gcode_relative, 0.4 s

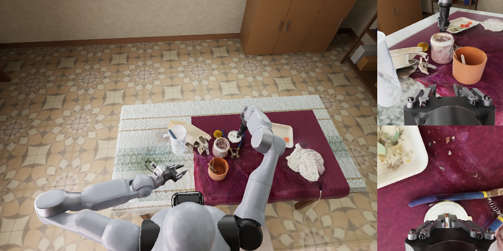R 623 -370 16, 7 10 -99, -82 58 0, 7. L 368 2 148, 47 -67 -57, -82 -57 0, 35. Camera -97 5 1281, 55 -3 -83, -7 -100 0

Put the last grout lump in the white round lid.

T1 G91 G1 X0.4 Y0.2 Z0.3 A0.0 B0.0 C0.0 S30.8
T2 G91 G1 X0.0 Y0.0 Z0.0 A0.0 B0.0 C0.0 S35.8
